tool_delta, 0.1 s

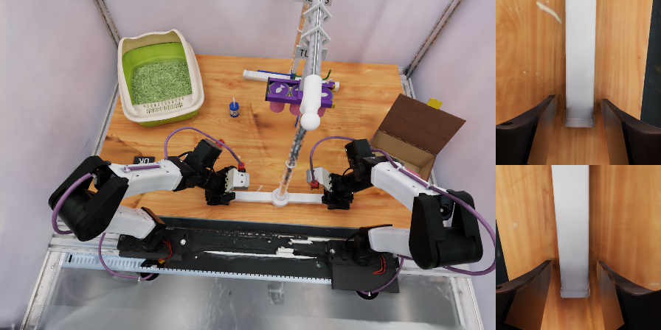R 267 899 344, -49 87 3, 4 -1 100, 48. L -51 896 355, 67 74 -1, -3 2 -100, 51. Camera 921, 1 89 46, 100 -1 0

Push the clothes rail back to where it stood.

R500500500500500500465 L500501500499500499463
